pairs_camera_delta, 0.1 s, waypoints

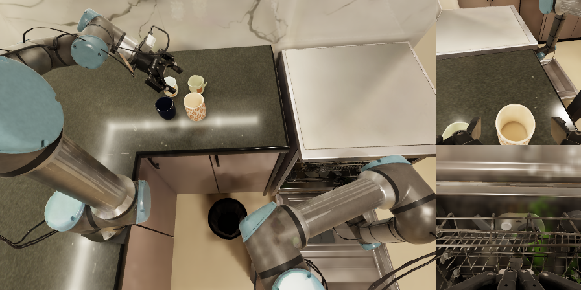R 675 182 1270, 5 -17 98, -100 5 6, 1. L -140 -224 813, 74 40 54, -17 89 -42, 88. Camera 1662, -7 -44 -89

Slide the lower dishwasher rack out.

R: position x=-1 y=-14 z=+37 rotation rx=-0.3 ry=-0.2 rz=+0.2 grip=-1 | L: position x=+0 y=+0 z=+0 rotation rx=-0.1 ry=+0.0 rz=-0.2
